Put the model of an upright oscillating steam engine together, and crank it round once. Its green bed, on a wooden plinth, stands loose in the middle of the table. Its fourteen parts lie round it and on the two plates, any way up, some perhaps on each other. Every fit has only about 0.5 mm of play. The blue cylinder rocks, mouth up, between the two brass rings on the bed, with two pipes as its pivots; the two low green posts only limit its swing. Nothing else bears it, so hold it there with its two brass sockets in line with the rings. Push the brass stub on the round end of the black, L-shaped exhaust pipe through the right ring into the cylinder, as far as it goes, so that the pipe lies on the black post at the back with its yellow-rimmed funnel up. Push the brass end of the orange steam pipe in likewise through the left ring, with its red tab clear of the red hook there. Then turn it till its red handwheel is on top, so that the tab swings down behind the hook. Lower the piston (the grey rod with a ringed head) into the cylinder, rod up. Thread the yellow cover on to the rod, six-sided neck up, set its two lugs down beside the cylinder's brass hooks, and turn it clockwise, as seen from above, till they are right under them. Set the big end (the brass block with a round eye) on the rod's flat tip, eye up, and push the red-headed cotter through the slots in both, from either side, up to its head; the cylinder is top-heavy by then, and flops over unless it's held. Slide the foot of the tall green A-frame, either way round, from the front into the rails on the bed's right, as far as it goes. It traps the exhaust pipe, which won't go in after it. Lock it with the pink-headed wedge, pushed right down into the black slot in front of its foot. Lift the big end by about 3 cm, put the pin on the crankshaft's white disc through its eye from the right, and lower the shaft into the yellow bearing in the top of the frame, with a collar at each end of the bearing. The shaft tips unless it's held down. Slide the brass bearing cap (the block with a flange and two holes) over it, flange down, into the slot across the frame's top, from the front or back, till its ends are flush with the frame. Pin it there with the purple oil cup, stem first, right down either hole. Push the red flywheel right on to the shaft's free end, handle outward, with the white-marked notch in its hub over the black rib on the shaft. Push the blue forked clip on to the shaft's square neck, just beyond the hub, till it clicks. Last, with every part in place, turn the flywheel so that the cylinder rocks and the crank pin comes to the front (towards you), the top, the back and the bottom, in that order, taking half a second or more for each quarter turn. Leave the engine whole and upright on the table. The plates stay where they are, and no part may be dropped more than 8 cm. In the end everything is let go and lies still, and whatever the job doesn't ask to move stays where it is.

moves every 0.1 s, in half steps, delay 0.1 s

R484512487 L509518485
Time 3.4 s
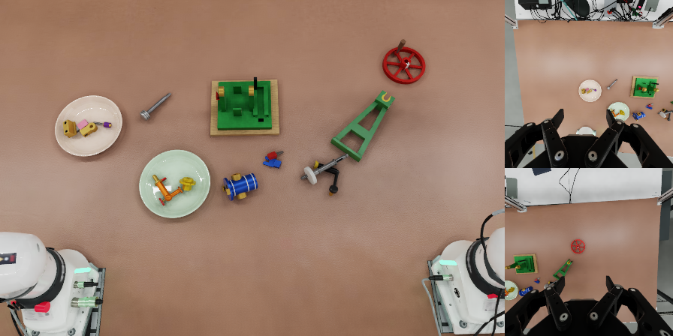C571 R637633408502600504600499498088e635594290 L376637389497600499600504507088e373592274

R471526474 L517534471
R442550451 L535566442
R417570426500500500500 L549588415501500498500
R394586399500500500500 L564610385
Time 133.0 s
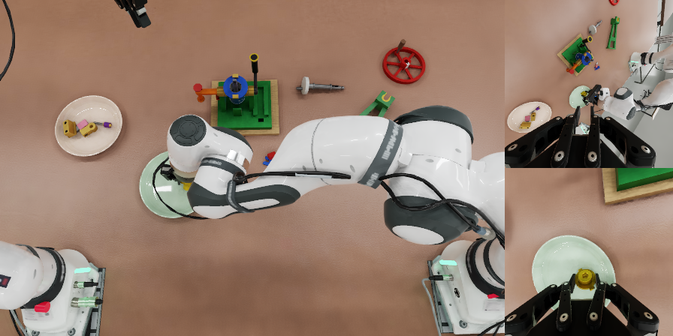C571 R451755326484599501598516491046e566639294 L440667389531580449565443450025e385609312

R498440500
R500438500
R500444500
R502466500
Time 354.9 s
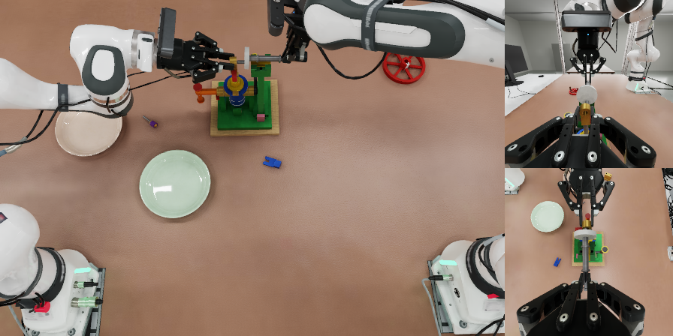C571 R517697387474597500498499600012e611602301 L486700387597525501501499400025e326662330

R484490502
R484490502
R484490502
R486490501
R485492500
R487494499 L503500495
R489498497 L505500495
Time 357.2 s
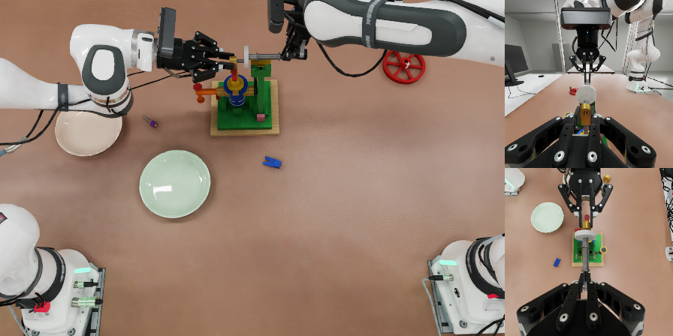C571 R517696388474597500498499600012e611602301 L486700387597525501501499400025e327662330

R508498498
R513500501 L493500506
R517502504 L493500506
R517502504 L493500506
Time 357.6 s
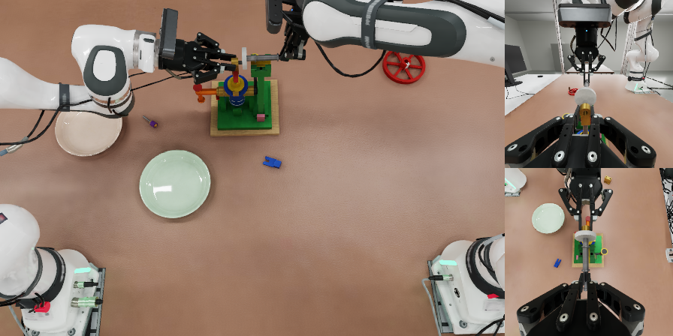C571 R516696387473596500497499600012e611602301 L487700387597525500500499400025e327662331

R517502502 L493500506
R517502502 L493500504
R515502500 L495500503
R512502497 L494500501
R506502492 L496500501
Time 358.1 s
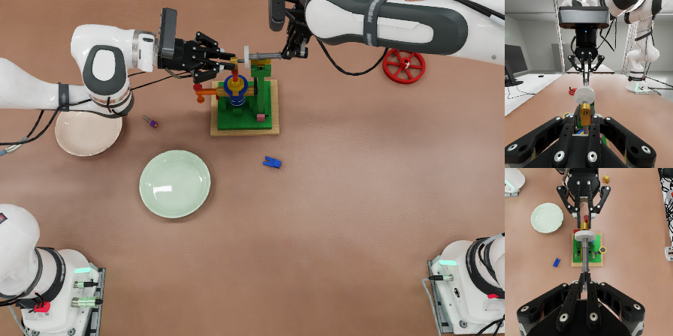C571 R518696388473596500498499600012e612602301 L486700387597525500501499400025e327662330

R501502489
R499500490
R499498494
R499498496
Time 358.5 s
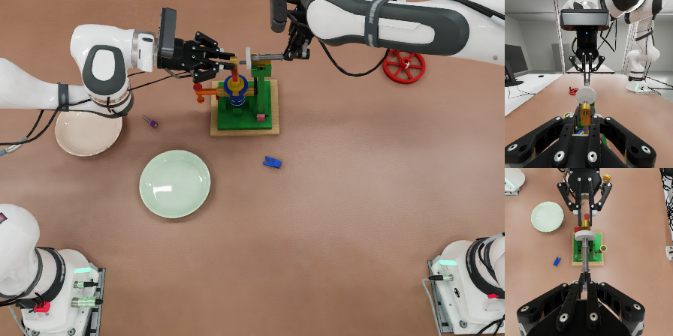C571 R519696388474597500498499600011e612601301 L486700387597525501501499400025e327662330

hold
hold
hold
hold
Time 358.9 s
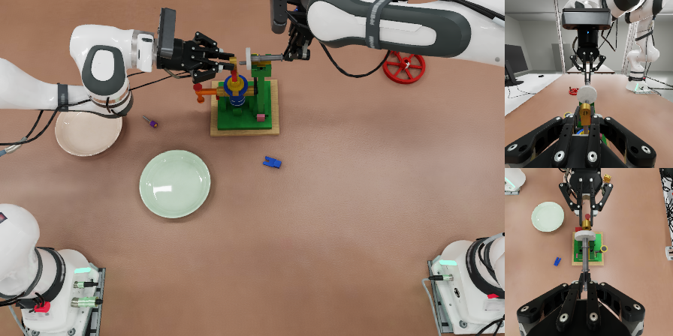C571 R519696387474596500498499600011e612601300 L486700387597525501501499400025e326662330

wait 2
R499500502
R497500503502502501490
R496502501503502503490
R496502501503504503490
R497502497
R499500496
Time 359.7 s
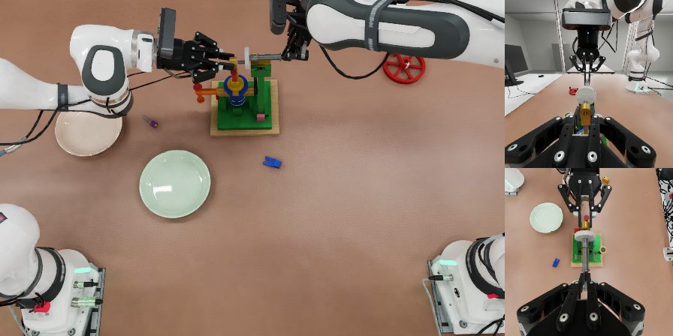C571 R518696388472596502498497600011e612601300 L486700387597525501501499400025e326662330

R497496497
R497496497
R497496497
R495496497
R493496498
R489496499
R489496499
R489496499
R489496499
R489496499
R489496499
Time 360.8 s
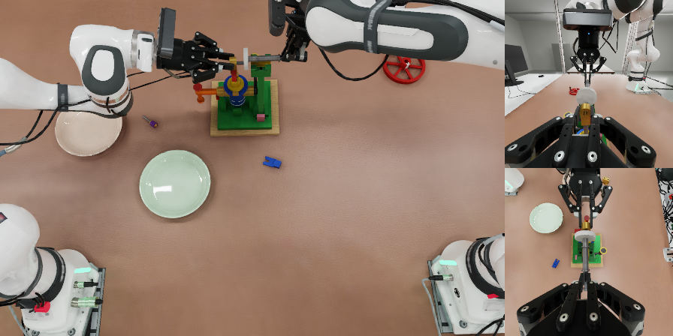C571 R517697387472596502498497600011e612601300 L486700387597525501501499400025e326662330

R490496501
R490496501
R490496501
R492496502
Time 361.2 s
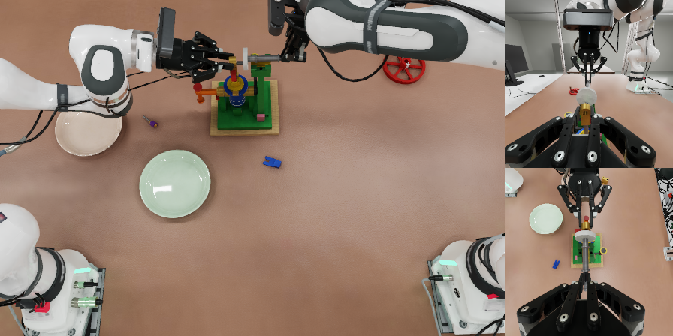C571 R517697387472596502500497600011e612601300 L485700387597525501501499400025e326662330

R492496502 L504500499
R492496502 L504500499
R492498502 L505500497
R492498500 L505500497
R492498500 L505500497
R492498500 L505500497
R492498500 L505500497
R492498500 L505500497
R492498500 L505500497
R492498502 L505500497
R492498502 L505500497
R495496503500498502490 L505500497
R495496505501498504490 L505500497
R493494506 L506500499
R493494506 L506500499
R493494506 L504500499
R493492506
R500496506 L497498503
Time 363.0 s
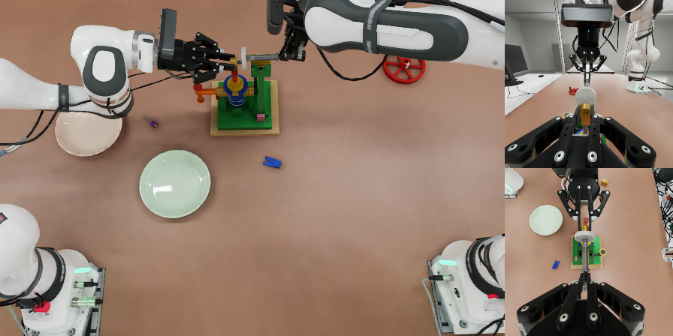C571 R515695387471596503499497600012e612601299 L486700387597525500501499400025e327662330

R507498511 L491500506
R506500509 L491500506
R506502509 L491500506
R506504507 L491500506
R504506507 L491500506
R506506507 L493500506
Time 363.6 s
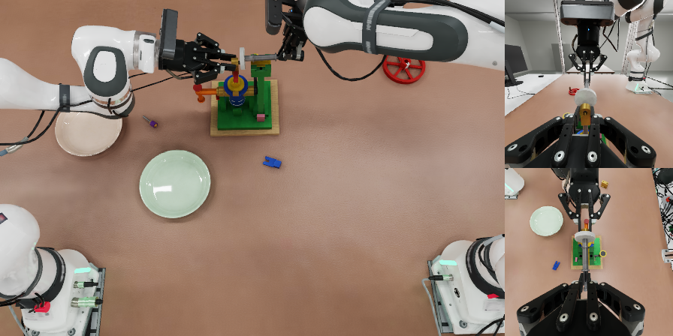C571 R515695387471596503499496600012e612601299 L487700387597525501501499400025e327662331

R506508507 L493500504
R508508506 L495500503
R508508506 L495500503
R510508506 L497500503
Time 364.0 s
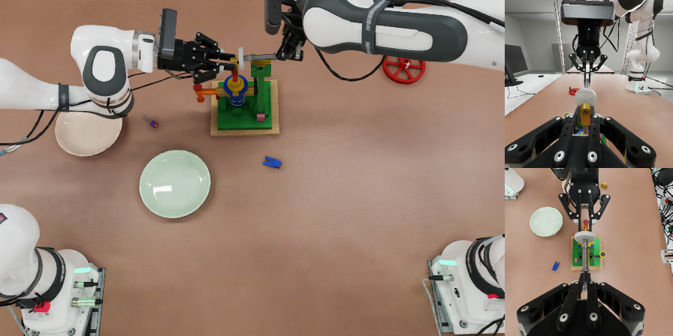C571 R514695387471596504499496600012e612601299 L486700387597525500501499400025e327662330

R510508506
R512508505
R512506505
R512506505
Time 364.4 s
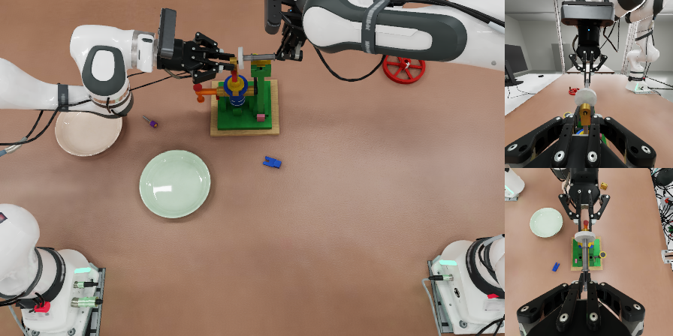C571 R514695387470595503500497600012e612601300 L486700387597525500501499400025e326662330

R512506505
R511506503
R505504497 L503500495
R500504494 L504500493
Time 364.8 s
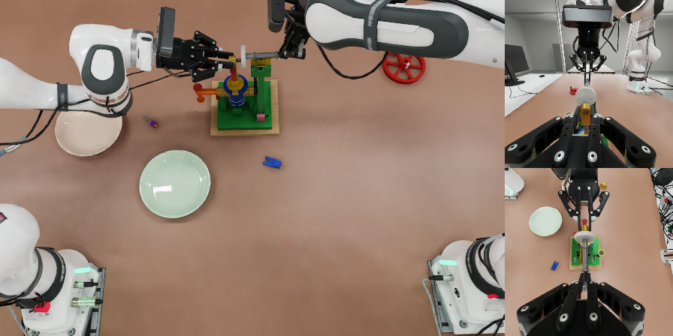C571 R516695389470595503499496600011e612601300 L485700388597525501502499400025e326662330

R498502492 L504500493
R498502492 L504500493
R499502494 L505500495
R499502496 L503498495
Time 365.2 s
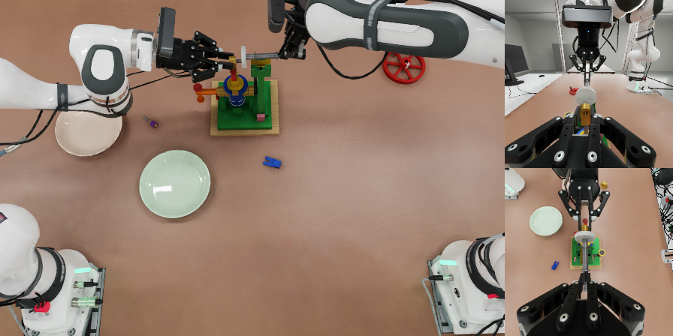C571 R516696388470595503499497600011e612601300 L485700388597525501501499400025e326662330

L503498497
L503498497
hold
R496502499
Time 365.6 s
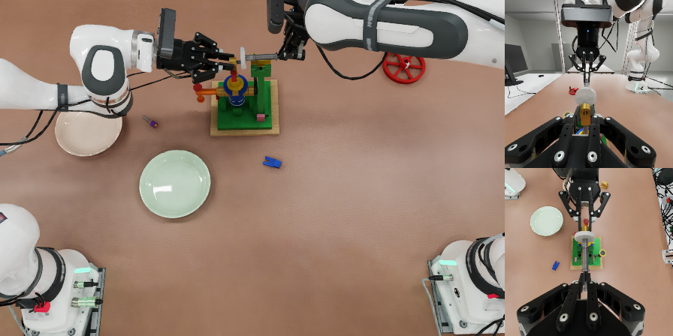C571 R515696388470595502498497600011e612601300 L486700387597525500501499400025e326662330

R490502501
R490502501
R486504501
R482502502 L501498504
R483502504 L499498504
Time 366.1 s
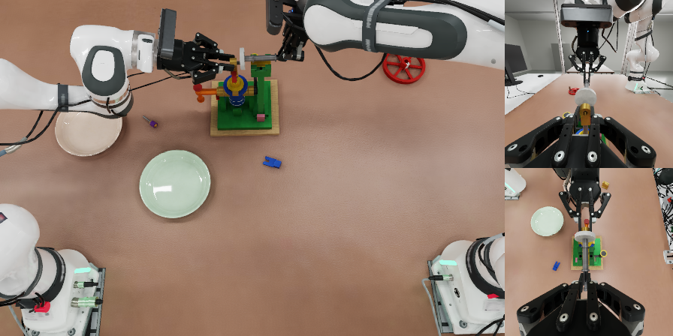C571 R515696387470595502499497600011e612601300 L486700387597525500500499400025e326662330

R484502504 L499498504
R487500505 L499498504
R487500505 L499498504
R487500505 L499498504
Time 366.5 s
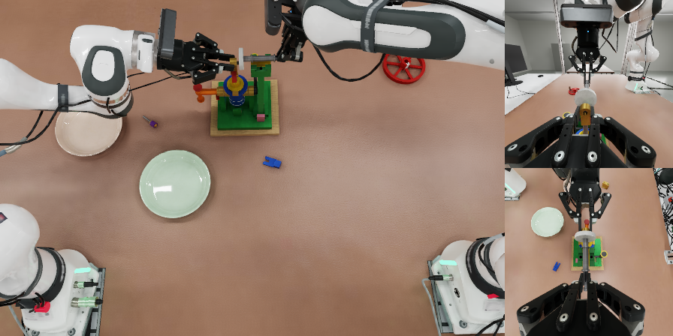C571 R514696387470595502499498600011e611602300 L486700387597525500500499400025e326662330

R489500505 L499498504
R489500505 L501498504
R493500504
R495500503
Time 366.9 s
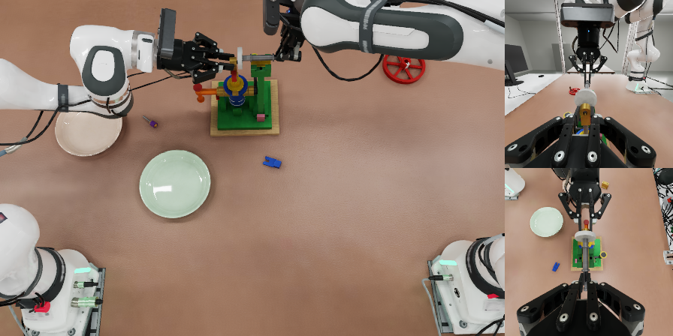C571 R513696387471596502499497600011e611602301 L486700387597525501501499400025e326662330

R494500501
R494500501
R496500499
R496500499 L503498497
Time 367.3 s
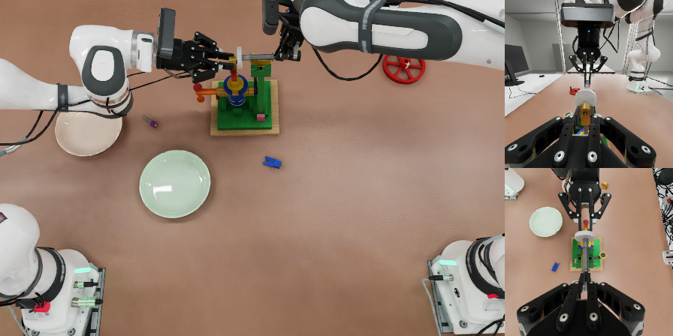C571 R513696388471596503499497600011e611602301 L485700388597525501501499400025e326662330

R496500499 L503498497
R496498499 L503498497
R496498499 L503498497
R496498499 L503498497
L503498497
L503498497
L503498497
L503498497500500500521
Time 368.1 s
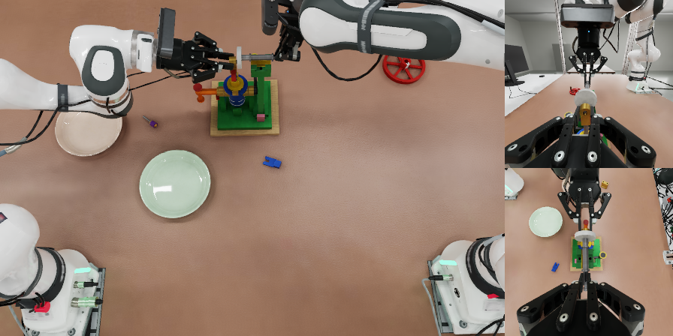C571 R513696388471596503499497600011e611602301 L485700388597525501501499400025e326662330

L503498497500500500521
L503500497500500500521
L501502498500500500513
R508494508 L493514504
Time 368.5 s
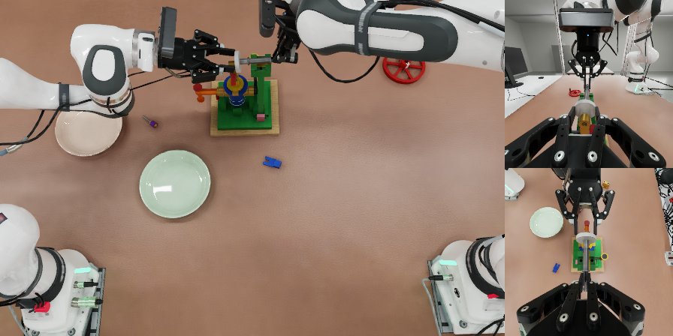C571 R512697387471596502499497600012e610602301 L487698387597524500501500400046e327662330

R508492508 L493514504
R508492508 L493514504
R508492508 L493514504
R508492506 L492514502
R508494506 L492514502
R509496504 L492510502
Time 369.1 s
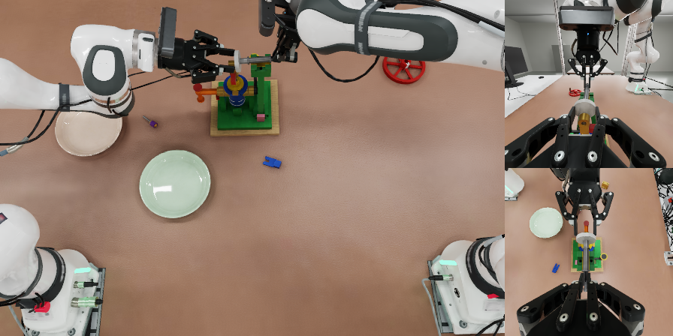C571 R511697387471596502499497600011e610603301 L487699387597524501501499400045e327662330

R509496504 L494506501
R509498502 L494502501
R508498500 L484496502
R506498499 L473494501
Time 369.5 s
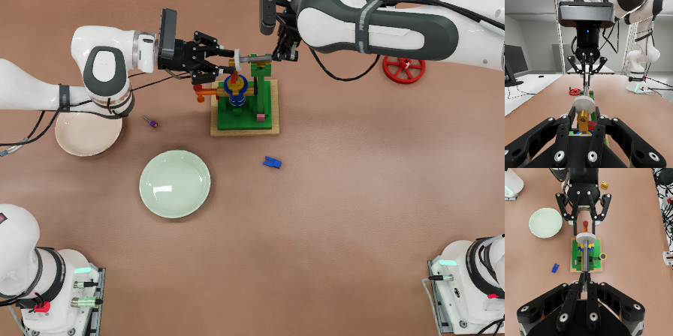C571 R512696388471596503499497600011e610603301 L486700387597524501501499400045e326663330

R506498499 L454488499
R505498497 L441484494
R505498497 L439480487
R505498497 L442480484
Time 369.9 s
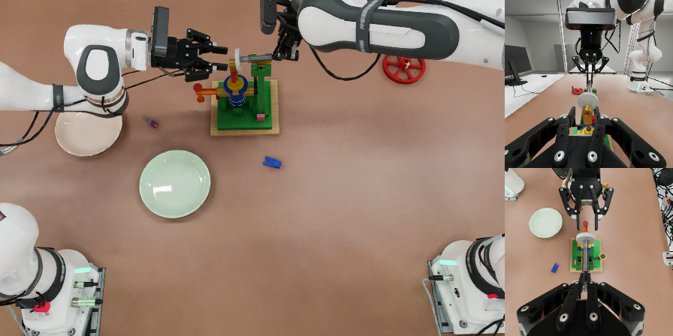C571 R512696388470595503499497600011e610603302 L481699389597524503503499400045e323662328

R505500497 L462484481
R505500497 L481488480
R505500497 L495492481
R505502495 L501492481500506502500
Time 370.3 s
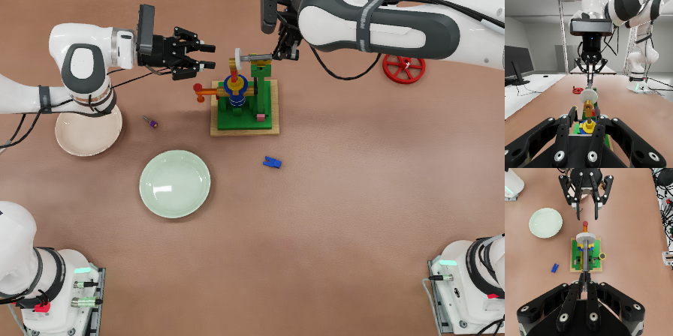C571 R512696388470595503499497600011e610602301 L475698389597524503503499400045e318662324

R505502495 L500494485
R505502495 L496498493
R503502495 L493502498
R503502497 L494504500
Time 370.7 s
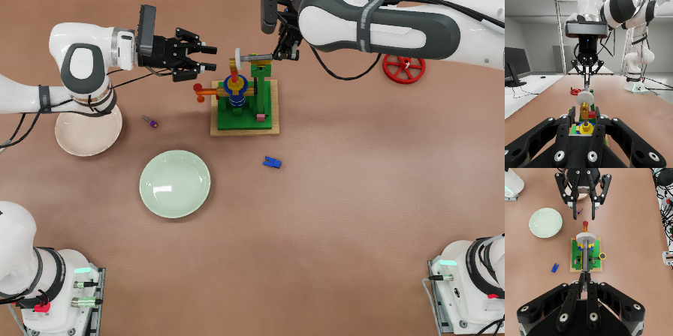C571 R512696388470595503499497600011e611602301 L476696387597523501501499400045e318662324

R503502497 L494504501
L496504501
hold
hold
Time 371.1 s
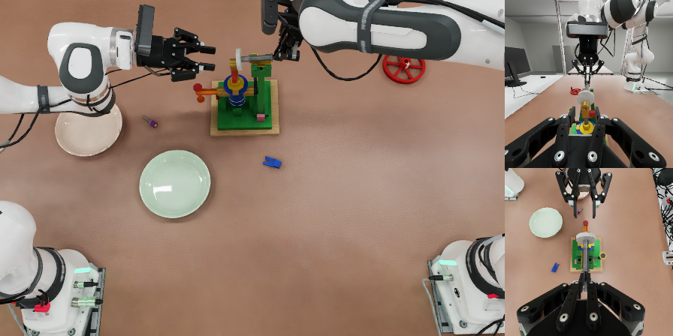C571 R513696388470595503499497600011e611602301 L475697387597523501501499400045e318662323

hold
hold
hold
hold
